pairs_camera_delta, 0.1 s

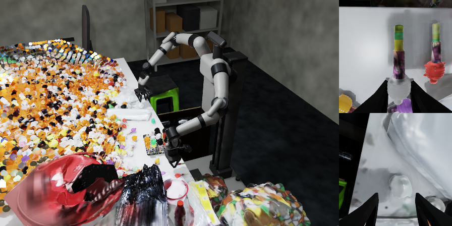R -197 -98 2208, 1 84 55, -76 36 -54, 45. L 23 292 1682, 7 80 59, 38 53 -76, 25. Camera 1242, 0 -83 -56

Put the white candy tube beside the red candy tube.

R: position x=-4 y=-7 z=+10 rotation rx=+0.3 ry=+0.2 rz=+0.1 grip=+1 | L: position x=+2 y=+13 z=+7 rotation rx=-0.1 ry=+0.7 rz=+0.6 grip=-25
